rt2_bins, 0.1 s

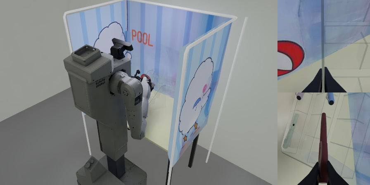R 477 -9 218, 52 16 -84, 85 -17 50, 11. L 649 221 159, 81 -47 -34, -50 -87 1, 4. Camera -836 -994 1319, 63 54 -56, 65 -76 0

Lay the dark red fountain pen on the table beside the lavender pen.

0 127 127 129 127 128 128 250 128 128 128 128 128 128 255
